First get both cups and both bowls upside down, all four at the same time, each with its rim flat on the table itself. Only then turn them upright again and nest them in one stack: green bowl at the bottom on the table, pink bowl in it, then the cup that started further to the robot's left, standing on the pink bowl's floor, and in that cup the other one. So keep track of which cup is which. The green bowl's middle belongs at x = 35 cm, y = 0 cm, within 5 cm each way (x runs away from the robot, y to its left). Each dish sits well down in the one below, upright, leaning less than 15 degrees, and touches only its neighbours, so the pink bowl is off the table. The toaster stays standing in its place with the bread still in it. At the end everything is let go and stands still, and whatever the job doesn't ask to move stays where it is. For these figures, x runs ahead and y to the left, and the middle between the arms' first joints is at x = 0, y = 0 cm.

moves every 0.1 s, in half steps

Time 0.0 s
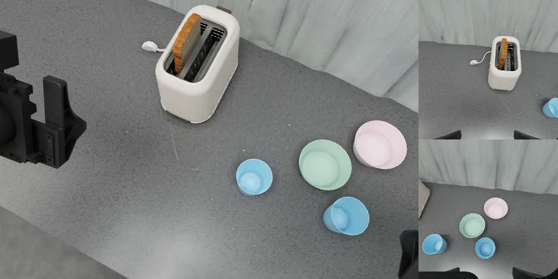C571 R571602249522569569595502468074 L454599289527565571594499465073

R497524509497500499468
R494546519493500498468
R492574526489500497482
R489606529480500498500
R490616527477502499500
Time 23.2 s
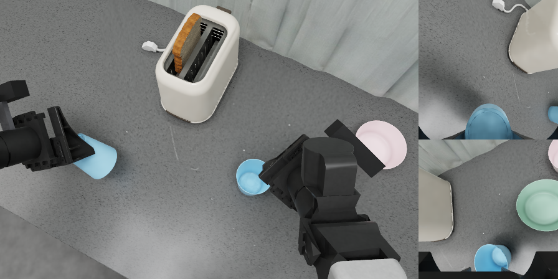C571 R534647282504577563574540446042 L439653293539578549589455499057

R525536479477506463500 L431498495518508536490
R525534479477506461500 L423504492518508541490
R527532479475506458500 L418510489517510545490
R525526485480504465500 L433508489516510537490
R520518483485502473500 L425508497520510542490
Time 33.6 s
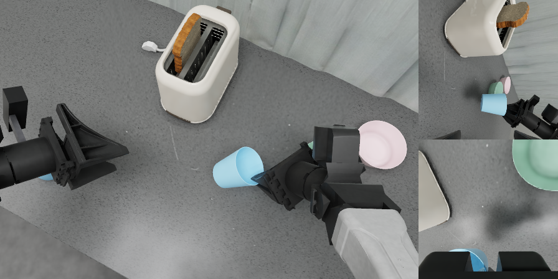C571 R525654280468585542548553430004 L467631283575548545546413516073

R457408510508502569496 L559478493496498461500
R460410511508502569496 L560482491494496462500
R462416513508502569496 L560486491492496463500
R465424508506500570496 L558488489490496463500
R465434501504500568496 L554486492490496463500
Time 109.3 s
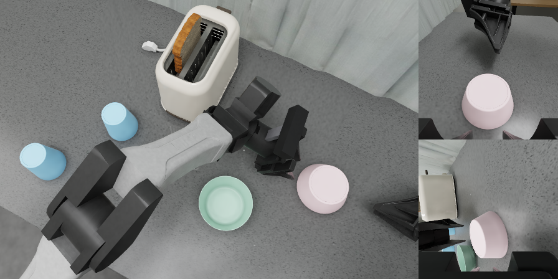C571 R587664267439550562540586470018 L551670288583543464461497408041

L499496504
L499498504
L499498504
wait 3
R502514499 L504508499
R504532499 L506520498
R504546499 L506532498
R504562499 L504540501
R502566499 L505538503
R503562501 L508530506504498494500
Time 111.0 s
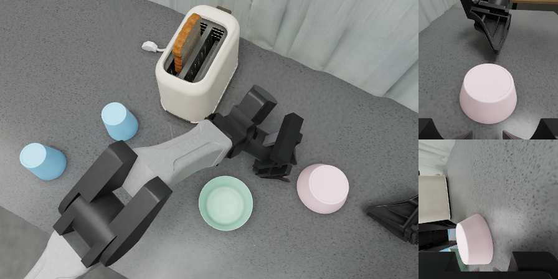C571 R588673267440550562540586470018 L551678288583542464461498408041

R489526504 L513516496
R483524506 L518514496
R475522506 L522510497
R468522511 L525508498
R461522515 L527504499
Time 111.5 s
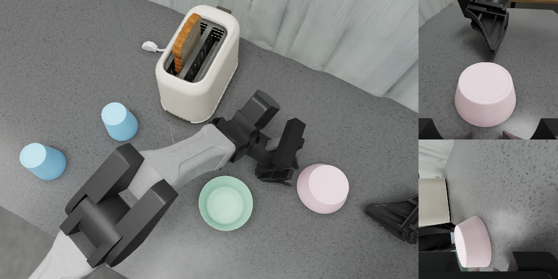C571 R587675268441550563539587469018 L552680286582542462460497409041

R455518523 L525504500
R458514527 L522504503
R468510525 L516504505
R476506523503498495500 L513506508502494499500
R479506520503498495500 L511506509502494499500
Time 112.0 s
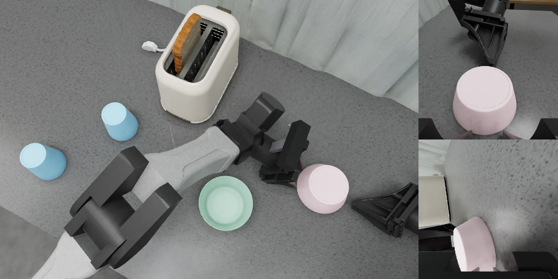C571 R582676271439549562538587468018 L554680285583542462459498409041

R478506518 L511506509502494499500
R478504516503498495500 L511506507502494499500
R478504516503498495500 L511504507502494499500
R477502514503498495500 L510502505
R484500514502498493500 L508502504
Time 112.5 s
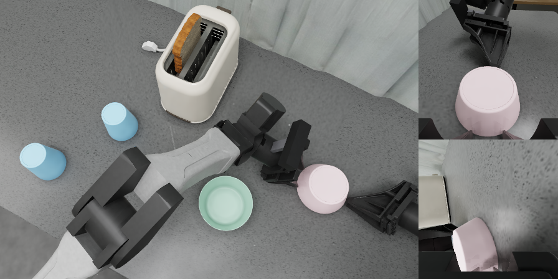C571 R579677272439549562537587468018 L556681286583541464461498408041

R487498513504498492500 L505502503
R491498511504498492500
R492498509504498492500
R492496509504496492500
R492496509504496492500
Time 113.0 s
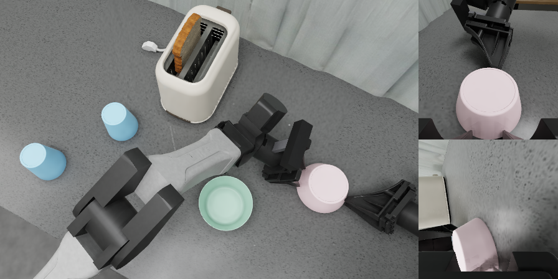C571 R579678273439549563537587468018 L556681286584541464462499408041

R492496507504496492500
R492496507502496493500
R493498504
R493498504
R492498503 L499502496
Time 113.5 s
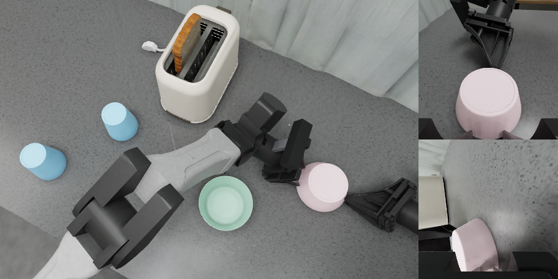C571 R579677273441550563540586469018 L556681287584542465462499408041

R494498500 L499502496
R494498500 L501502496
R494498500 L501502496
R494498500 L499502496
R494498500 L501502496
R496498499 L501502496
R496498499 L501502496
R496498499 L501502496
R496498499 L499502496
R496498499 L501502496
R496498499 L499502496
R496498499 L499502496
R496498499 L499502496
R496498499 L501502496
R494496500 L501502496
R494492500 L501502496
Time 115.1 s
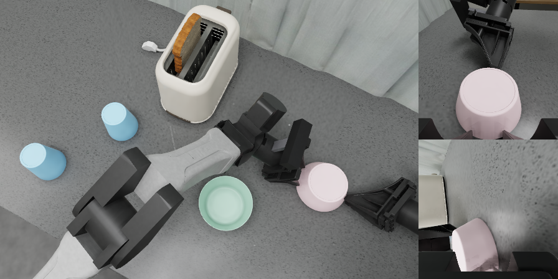C571 R579677273441550563541586470018 L556681287584542465462499407041

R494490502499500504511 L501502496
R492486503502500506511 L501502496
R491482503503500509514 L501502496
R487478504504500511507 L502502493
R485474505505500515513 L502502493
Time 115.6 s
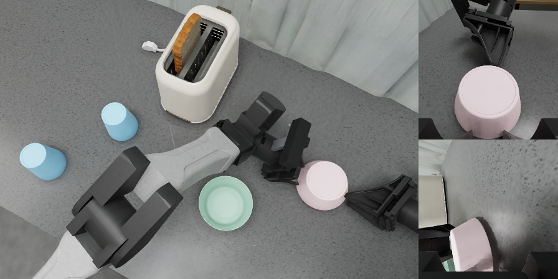C571 R579677274441551563542586470037 L556681287584541465462499407041

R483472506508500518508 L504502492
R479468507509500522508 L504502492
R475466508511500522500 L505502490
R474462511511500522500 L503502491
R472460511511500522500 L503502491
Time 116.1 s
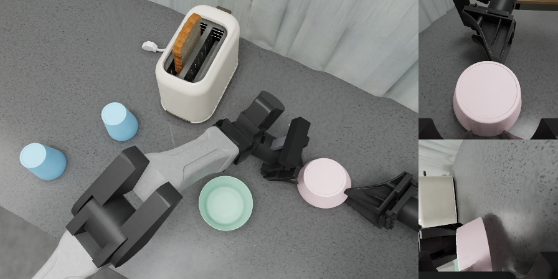C571 R577672275438544565535590473044 L555681288584541465463499407041

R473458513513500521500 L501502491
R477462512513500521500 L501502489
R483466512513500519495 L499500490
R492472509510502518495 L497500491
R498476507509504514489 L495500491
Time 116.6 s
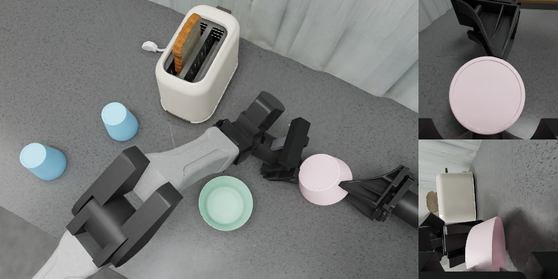C571 R571665278432531566525595480037 L555681288584542466463499407041

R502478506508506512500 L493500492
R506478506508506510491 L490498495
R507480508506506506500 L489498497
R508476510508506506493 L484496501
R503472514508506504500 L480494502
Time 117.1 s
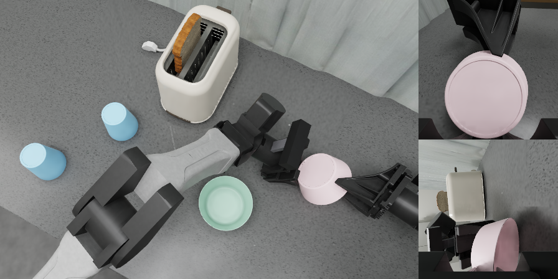C571 R567661279430525567518597483026 L555682287584542465462499407041

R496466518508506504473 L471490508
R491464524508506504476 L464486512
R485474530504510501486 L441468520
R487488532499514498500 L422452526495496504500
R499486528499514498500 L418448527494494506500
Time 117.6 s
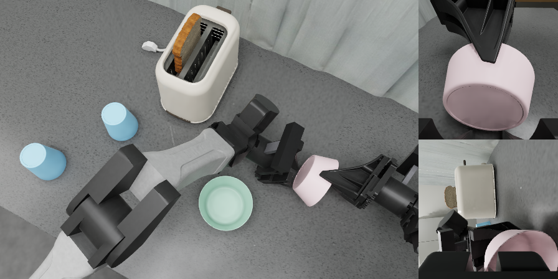C571 R558656283427521565515598485003 L551682286583542464460499408041

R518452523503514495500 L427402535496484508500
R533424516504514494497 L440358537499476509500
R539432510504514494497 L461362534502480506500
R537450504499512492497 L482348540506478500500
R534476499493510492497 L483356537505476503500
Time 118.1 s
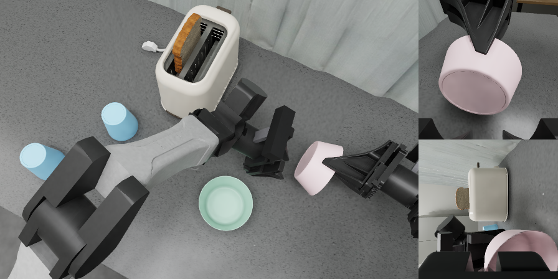C571 R557644286428521566519598489003 L544668289584545469467497406041

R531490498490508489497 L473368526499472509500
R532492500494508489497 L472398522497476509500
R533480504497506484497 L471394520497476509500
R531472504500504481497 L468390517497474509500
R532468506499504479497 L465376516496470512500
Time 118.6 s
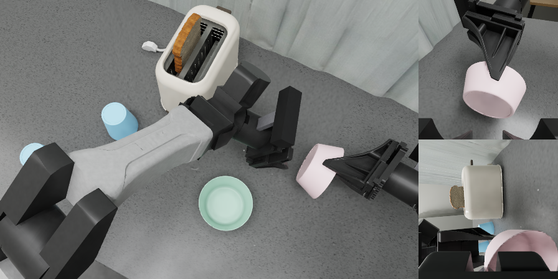C571 R557643285428529564524596484003 L543654291584549478477495403041

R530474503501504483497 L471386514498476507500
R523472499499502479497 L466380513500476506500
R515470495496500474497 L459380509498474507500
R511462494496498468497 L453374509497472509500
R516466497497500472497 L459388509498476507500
